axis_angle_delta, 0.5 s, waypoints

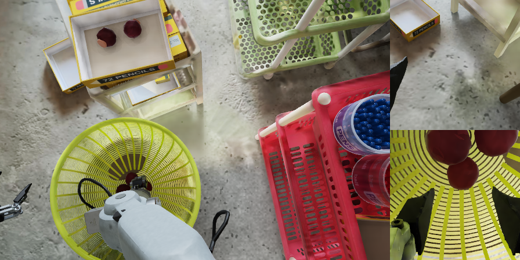R 377 -40 365, 10 10 -99, 97 22 12, 47. L 409 307 407, 76 -27 -59, -30 -95 5, 92. Camera 441 -205 1160, 14 3 -99, 1 -100 -3

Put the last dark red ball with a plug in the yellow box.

right position: 0.6 0.7 -5.6; rotation: -0.35 -0.10 0.93 0.3; gripper: 4.8
